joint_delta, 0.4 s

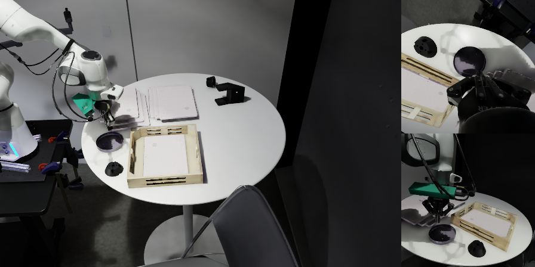R joints 7 -8 -14 -146 2 139 -43, 443 -50 67, 1 3 -100, -57 82 2, 7. Camera 828 -1202 1006, 0 76 -65, 100 0 0

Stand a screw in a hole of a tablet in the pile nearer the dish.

R498538499523482507493499
